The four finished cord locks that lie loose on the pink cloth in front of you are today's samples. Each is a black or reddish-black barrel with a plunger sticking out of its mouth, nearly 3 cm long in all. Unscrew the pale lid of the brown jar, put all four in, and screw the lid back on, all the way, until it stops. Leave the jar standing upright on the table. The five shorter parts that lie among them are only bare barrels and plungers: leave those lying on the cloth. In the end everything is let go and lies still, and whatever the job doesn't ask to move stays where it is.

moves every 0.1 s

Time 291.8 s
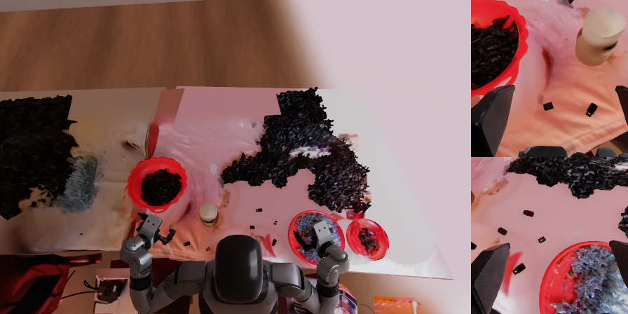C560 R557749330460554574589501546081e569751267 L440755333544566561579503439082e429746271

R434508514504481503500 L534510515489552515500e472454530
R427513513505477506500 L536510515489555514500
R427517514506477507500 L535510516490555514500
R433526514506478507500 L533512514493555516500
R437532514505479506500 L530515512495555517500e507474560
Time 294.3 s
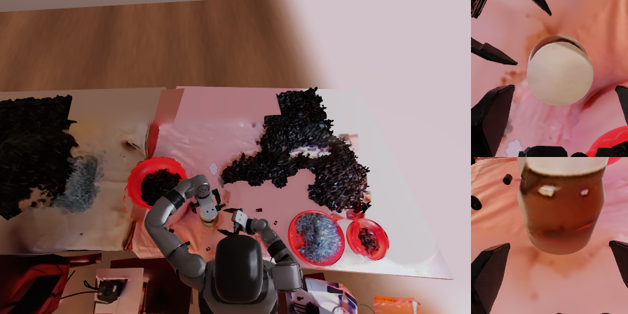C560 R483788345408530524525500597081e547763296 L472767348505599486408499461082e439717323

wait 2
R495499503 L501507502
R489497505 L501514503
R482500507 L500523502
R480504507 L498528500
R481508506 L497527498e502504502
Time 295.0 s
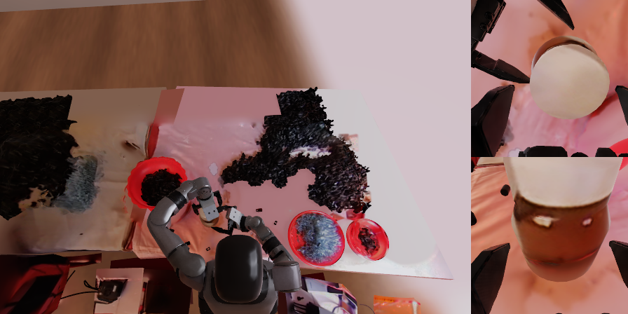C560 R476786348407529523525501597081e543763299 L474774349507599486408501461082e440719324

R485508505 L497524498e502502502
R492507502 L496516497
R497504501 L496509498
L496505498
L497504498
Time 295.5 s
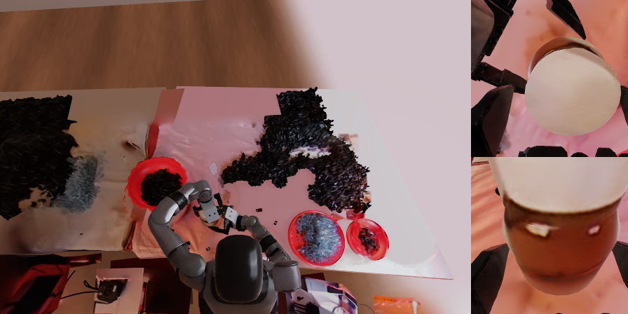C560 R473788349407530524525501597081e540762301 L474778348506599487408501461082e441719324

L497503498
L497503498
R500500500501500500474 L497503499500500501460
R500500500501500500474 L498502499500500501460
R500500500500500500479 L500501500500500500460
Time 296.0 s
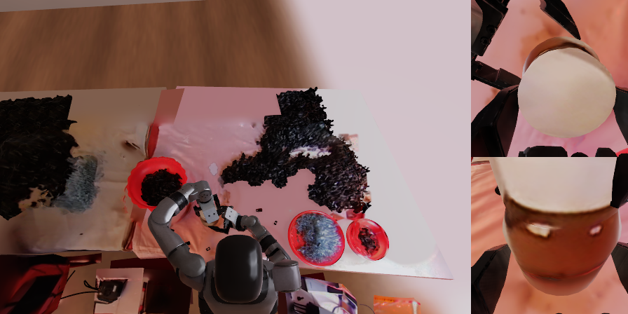C560 R473788349408530524525500597077e540762301 L473779348505599486408499461069e441720324

R500500500500500500479 L500501500500500500460
R500500500500500500479 L501501500500500500460
hold
L501500500500494499490
L501500500500488499490
L501500500500471500490
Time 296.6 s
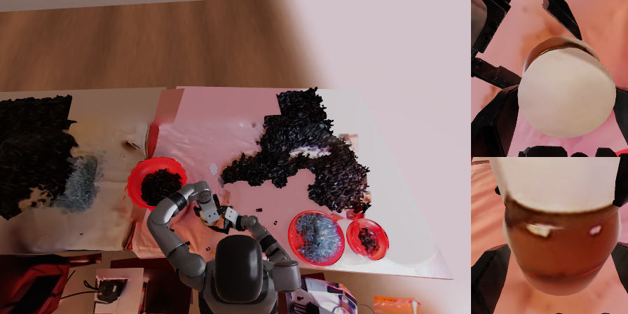C560 R473788349408530524525500597077e540762301 L473779348506599487412499453069e440719323

L501501500500458500490
L501501500500447500490
L501500500499443500490
L500500500499442500490
L500500500499442499490
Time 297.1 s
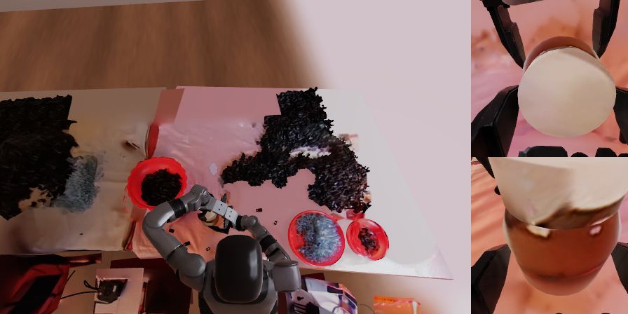C560 R473788349408530524525500597078e540762301 L474779349513599495470499405069e437719321

L499500500500444500490e502515502
L499500500500447500490e505521504
L499499500500460500490
L499500499499472500490
L500500498499486500490
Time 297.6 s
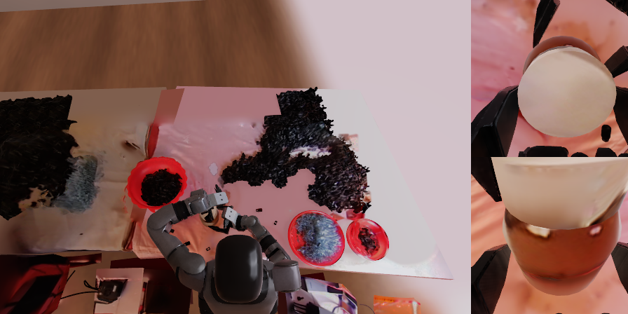C560 R473788349408530524525500597078e540762301 L474779350514599505531500405069e439725322

L500500498499494500490
L501497497
L501493498
L501490498
L501488499
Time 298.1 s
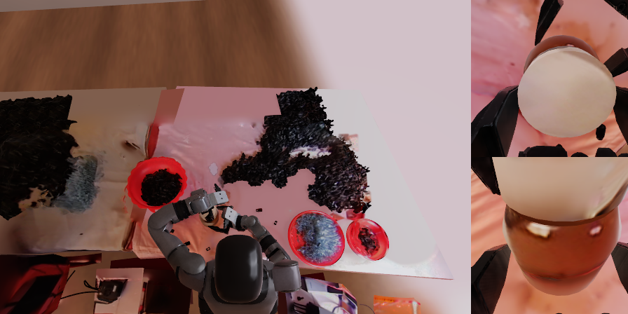C560 R473788349408530524525500597078e540762301 L474777350513599505535500406069e439725323

L500491499
L500495499
L500497499
L500497499
L500497499
L501497499
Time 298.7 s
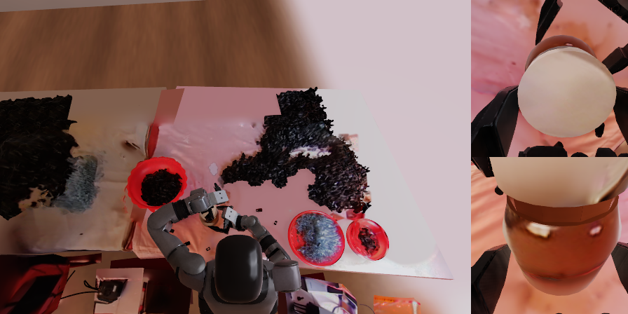C560 R473788349408530524525500597078e540762301 L474776350513599505534500406069e439724323

L501498500
hold
hold
hold
hold
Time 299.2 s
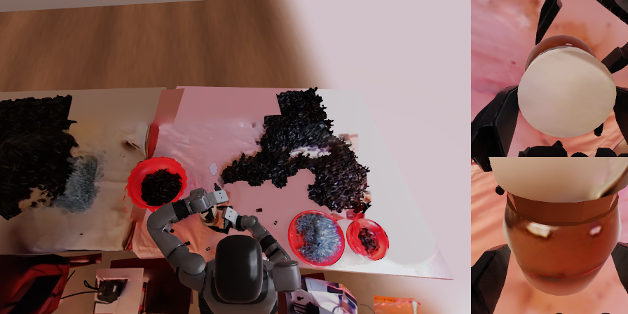C560 R473788349407530524525500597078e540762301 L474776350513599505535500406069e439723323

R500500500500500500514 L500492500
R500500500500500500505 L500485499
R503499499 L498478499
R505498498 L495477498
R510495497 L480485493
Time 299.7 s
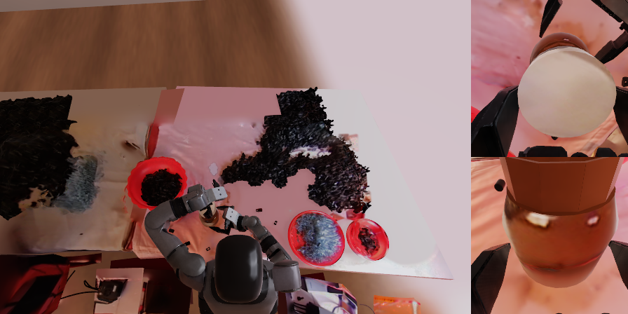C560 R475789349408531524525500597081e541762300 L474768350514599505535499406069e438718322

R513493496 L467494489
R522488495500499500500 L449500484
R531486494500499499500 L441502482
R536484499499496491460 L434503479
R538485505497493484460 L435503480500505500490
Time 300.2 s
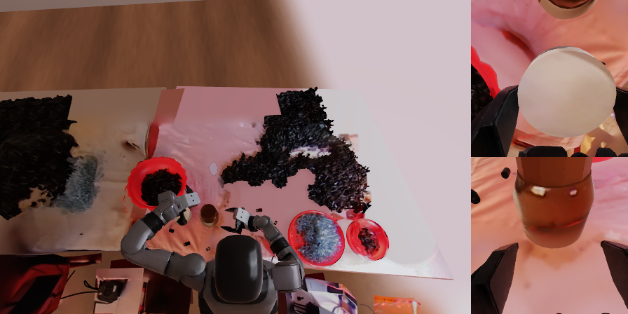C560 R488786347410539521522498598058e551760298 L448766341514599504538499407069e425711301

R546486512494489472469 L434502480500505500490
R554487515493487465488 L431502482501503500490
R562488516493487459500 L433502482
R565491515494486457500 L434502482
R562493515496488460500 L449502485
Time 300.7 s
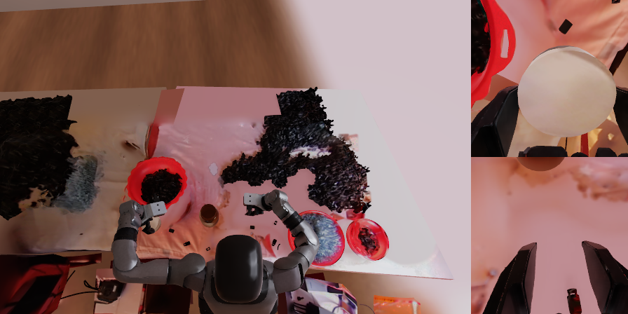C560 R511780354443582500498498600037e561744315 L420766334515599505535499406069e424708288

R559495514497490463500 L462502488
R545501511499492471500 L480501493
R534505510500493476500 L490502496
R519510506501495484500 L497502497
R509511505502497488500 L498503497
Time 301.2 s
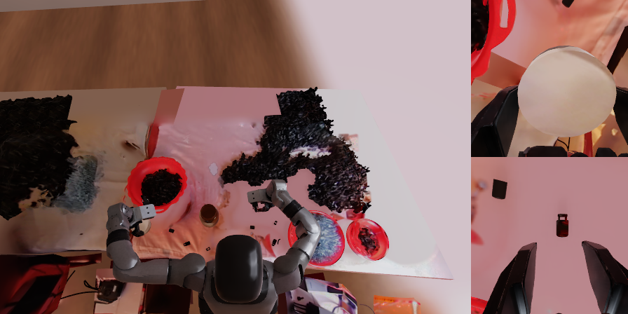C560 R526783357479597493484503599037e560734321 L413766332514599505534500406069e424708288

R503507504502499494500 L498503497
R502501506502500497500e499494503 L498502497
R503496507e501492503 L497501498
R501496505 L498501499
R501496504
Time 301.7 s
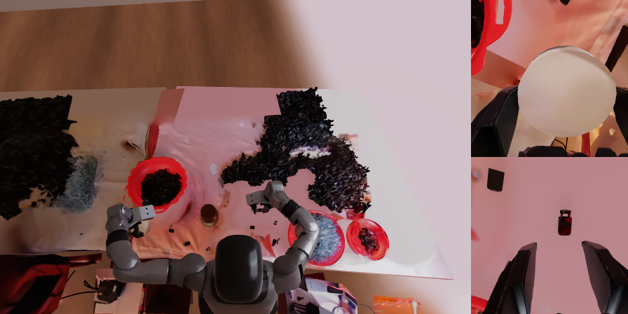C560 R527785357484599494483504598036e559734322 L413767331514599504534499406069e424708288

R501495505
R500495505
R500496503
R500498502
hold
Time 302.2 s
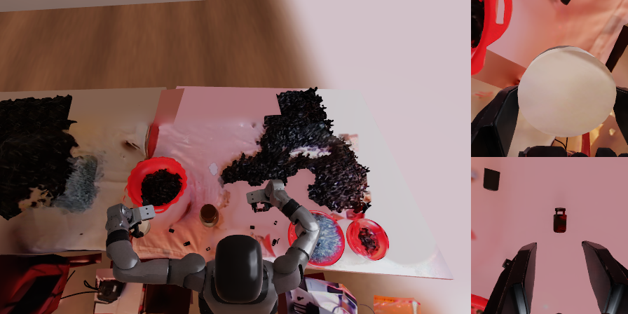C560 R527784358483598495484502599036e559733322 L412767331514599504535499406069e424708288

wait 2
R499506501
R497513502
R496523501
R496530500
R498529499
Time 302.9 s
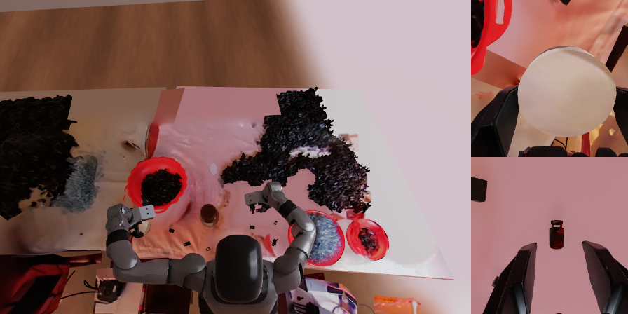C560 R524791359481598495484502599036e556736322 L413767331514599504535499406069e424708288

R499524499
R501515499
R501508498
R502504498
R502504498
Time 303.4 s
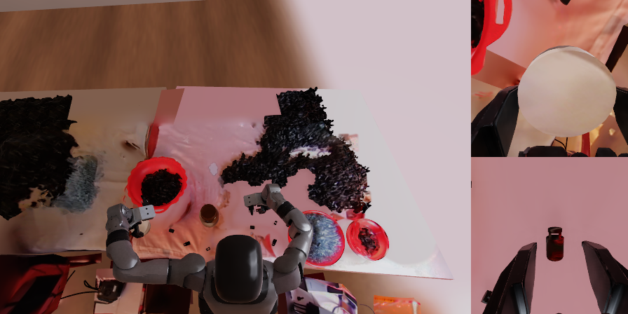C560 R524795359482598495484502599036e554738322 L413767331514599504535499406069e424708288

R502504498
R502504497
R501503498500500499463
R500501499500500500463
R500500500500500500478
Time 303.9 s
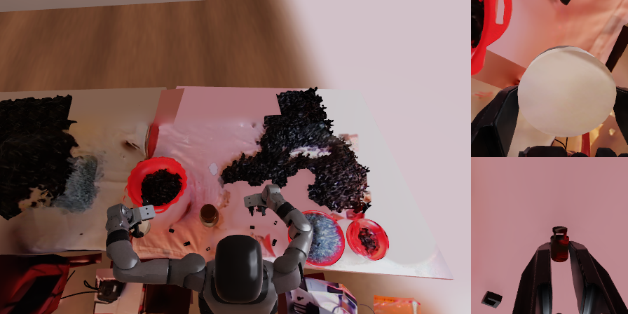C560 R525796358482598495484502599013e554738322 L413767331514599504535499406069e424708288

R500500500500500500487
R500500500500500500488
R500500500500500500488
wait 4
R500493500
R500487500
R492475499501498500490
R484467498502496500490
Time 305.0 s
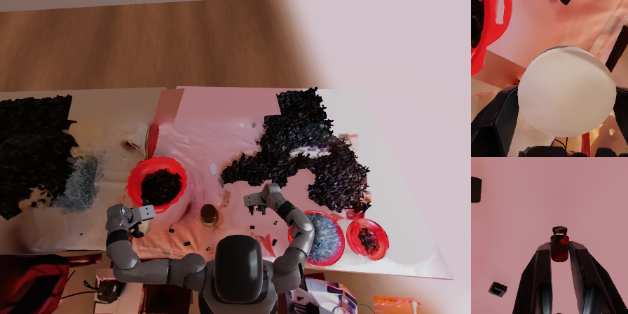C560 R524791358483599495482502598013e554736323 L413767331514599504535499406069e424708288

R468463495503492499490
R457465491504489498490
R449466489505486497490
R447467488506486496490
R446468488506486496490e462473516
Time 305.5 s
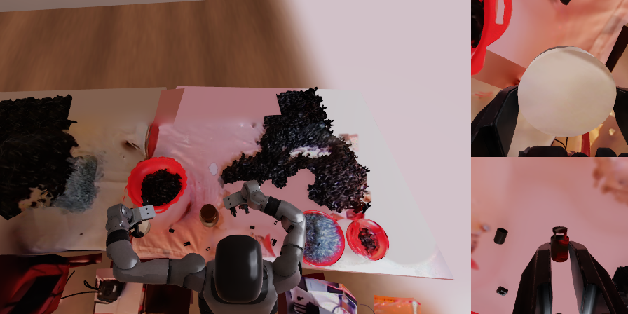C560 R503775354487599501463495593013e545730328 L413767331514599504535499406069e424708288

R446471488506486496490e458470512
R450482486503487496490
R451492487503489497490
R455499491503491498490
R456501493504491499490
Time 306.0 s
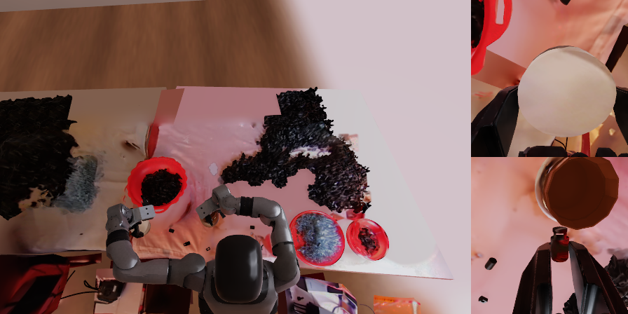C560 R482769348491599505445491583013e527722331 L413767331514599504535499406069e424708288

R467502496503493499490
R477501499503496499490e477492493
R490500503e489492497
R497500500
hold
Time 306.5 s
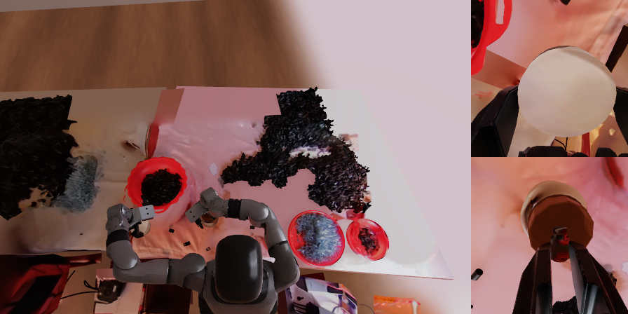C560 R473769347492599508439488578013e518720328 L413767331514599504535499406069e424708288

hold
hold
hold
R498507502
R496514504
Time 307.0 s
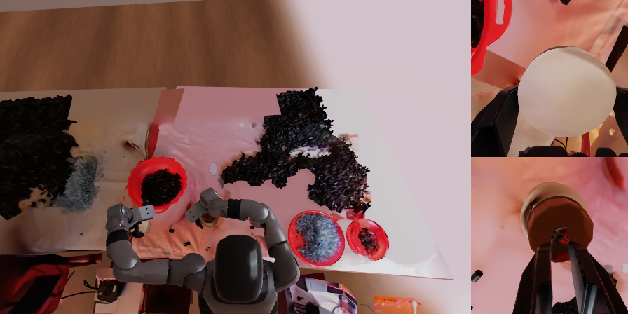C560 R472770347492599508439488578013e517721328 L413767331514599504535499406069e424708288

R496523504
R497528504
R498531504
R498532506
R499528506
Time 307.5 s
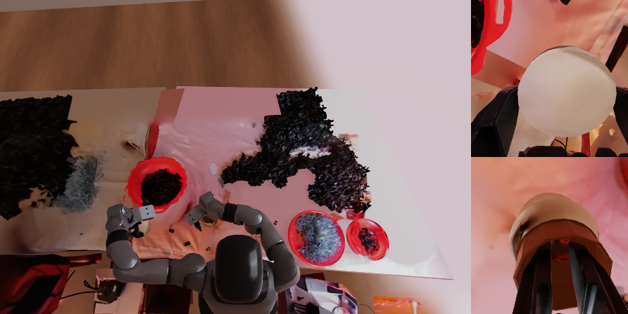C560 R470783348491599507440489579013e514727325 L413767331514599504535499406069e424708288

R500524506
R501514504
R501507502
R502503501
R501502500
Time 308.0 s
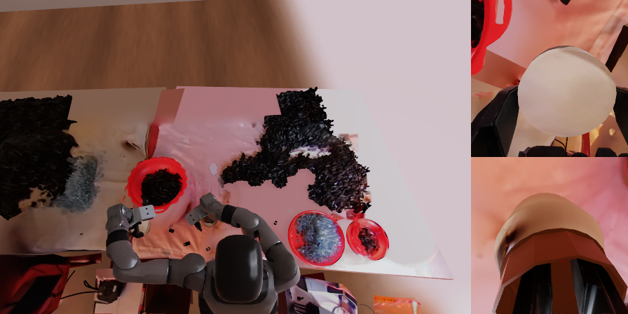C560 R470787350491599508440488579013e512729323 L413767331514599504535499406069e424708288

R501502499501499499514
R501502499
hold
R500501500500500500494
R500501500500500500494
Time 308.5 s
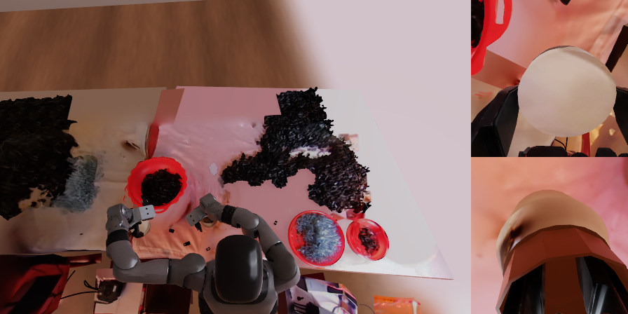C560 R470787349491599508440488579019e512730323 L413767331514599504535499406069e424708288

R500501500500500500495
hold
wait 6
R501493499
R501486498
R502470496
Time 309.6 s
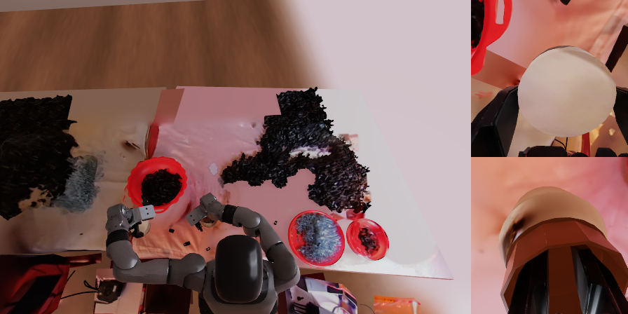C560 R471786350492599509439488579017e513729324 L413767331514599504535499406069e424708288

R502458495
R502453492
R500455488497500502500
R495467481495502504500
R489477475494504507500
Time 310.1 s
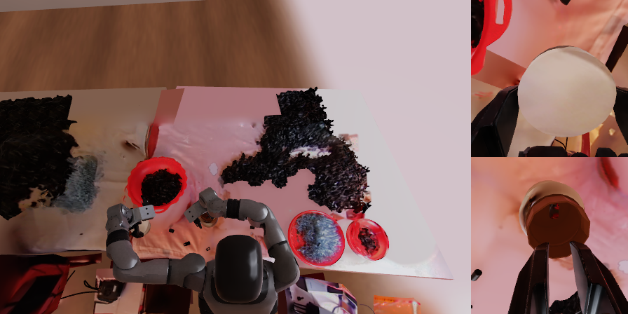C560 R471768346491599509440488579017e517720327 L413767331514599504535499406069e424708288

R479491462492508511519
R473498454491510514519
R472515452490512517511
R473526456490513518500
R476534466492512518500
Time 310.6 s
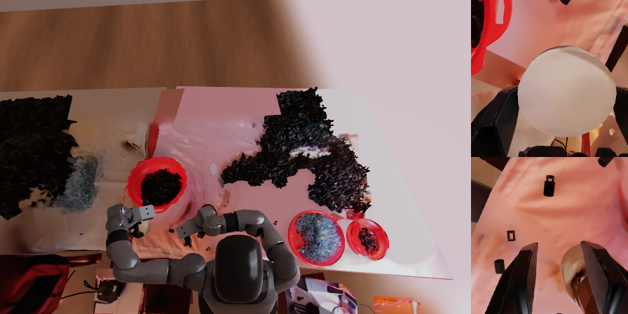C560 R461775326471596496455490589035e515730324 L413767331514599504535499406069e424708288

R478535476495511516500
R483527489498508511500
R486518495500504507500
R491507501502501504500
R495502500
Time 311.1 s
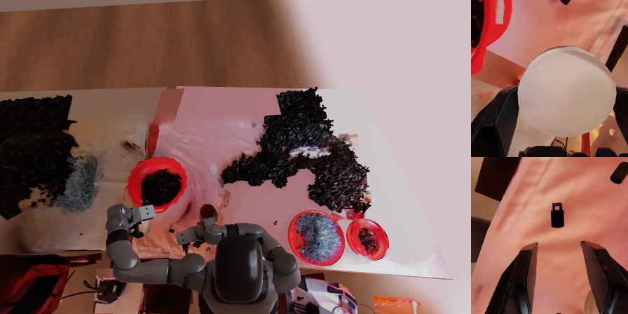C560 R456785323460591497466488593035e515743318 L413767331514599504535499406069e424708288

R497498499
R497498497
R498498497
R498498498
R499499498
hold
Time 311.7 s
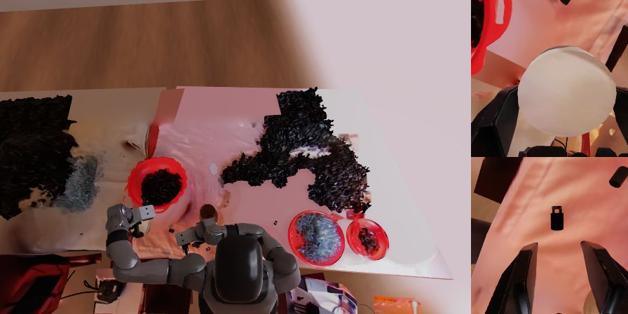C560 R455784322459591497465487593035e515743318 L413767331514599504535499406069e424708288

hold
hold
hold
R497506501
R494513501
R490522502
